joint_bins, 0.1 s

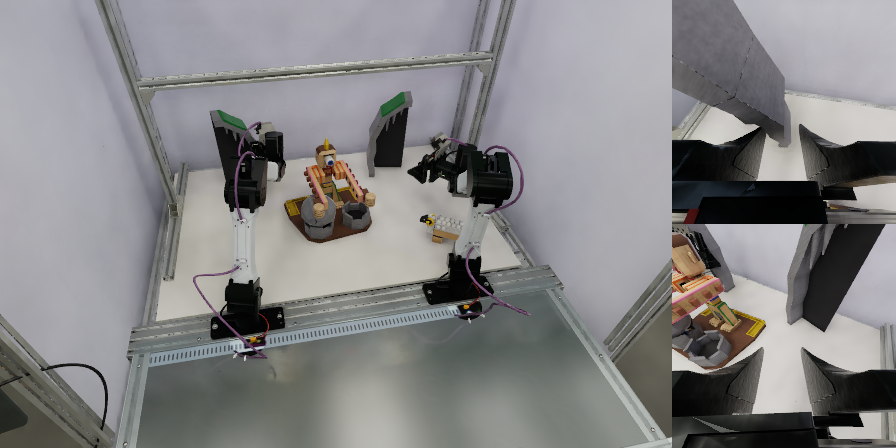R joints -16 90 37 46 -52 -7, 412 -291 161, 81 58 -8, 59 -81 0, 55. L joints -17 122 85 22 -31 -4, 597 224 140, 93 27 -23, 26 -96 -8, 49. Camera -687 178 999, 72 -13 -69, -18 -98 0

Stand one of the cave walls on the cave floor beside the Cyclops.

128 128 128 128 128 128 171 128 128 128 128 128 128 146
